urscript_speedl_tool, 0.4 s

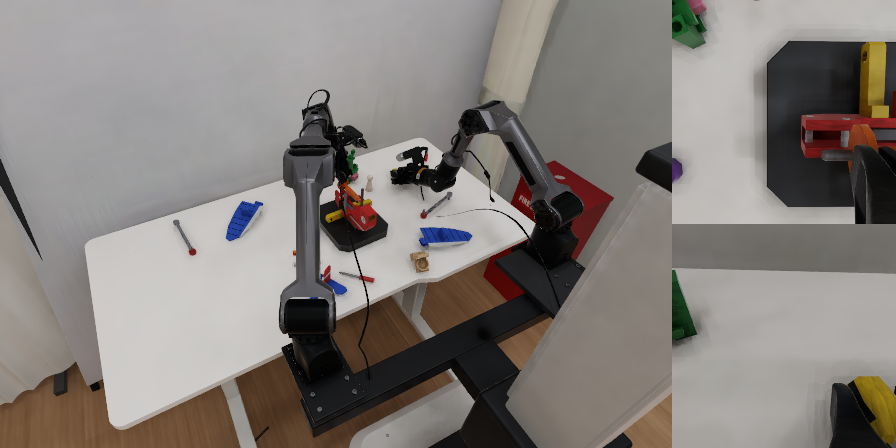R 209 819 1142, -48 42 77, 85 0 53, 25. L 17 691 935, 28 95 16, 50 0 -86, 4. Camera 840, 0 68 73, 100 0 0

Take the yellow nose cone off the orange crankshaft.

speedl(in_tool([-0.001, -0.009, 0.001, 0.01, 0.01, 0.00]), a=5) # right
rq_move(160) # right
speedl(in_tool([0.000, 0.000, 0.000, 0.00, 0.00, 0.00]), a=5) # left
rq_move(255) # left
